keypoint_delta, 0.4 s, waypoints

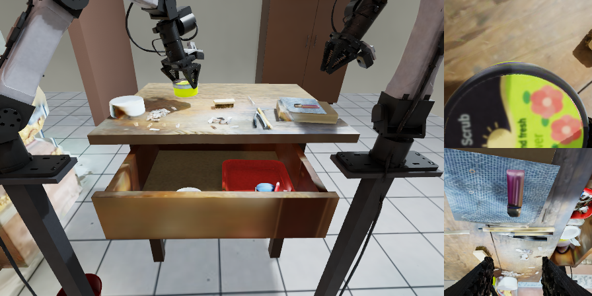R 313 127 698, -44 90 -2, 5 0 -100, 38. L -122 206 798, 22 96 18, 78 -6 -63, 86. Camera 286, 1 50 87, 100 -2 0

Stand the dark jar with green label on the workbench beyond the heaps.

R500500501498500504498500495 L518525528486504510498500490
